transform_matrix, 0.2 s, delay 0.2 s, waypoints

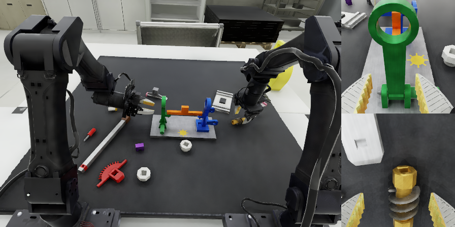R 408 -259 34, 11 3 -99, -93 -34 -12, 52. L 360 107 101, 3 -96 -26, -100 -2 -1, 35. Camera -155 38 522, 76 -1 -65, 2 -100 4
right matrix: 0.339 -0.934 0.112 0.408 -0.941 -0.338 0.030 -0.259 0.010 -0.116 -0.993 0.034; gripper: 0.052
left matrix: -0.008 -1.000 0.026 0.360 -0.263 -0.023 -0.964 0.107 0.965 -0.015 -0.263 0.101; gripper: 0.035

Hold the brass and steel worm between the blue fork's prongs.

right matrix: 0.335 -0.940 0.070 0.403 -0.942 -0.334 0.029 -0.257 -0.004 -0.075 -0.997 0.019
left matrix: 0.002 -1.000 0.029 0.360 -0.257 -0.028 -0.966 0.108 0.966 -0.005 -0.257 0.101; gripper: 0.036
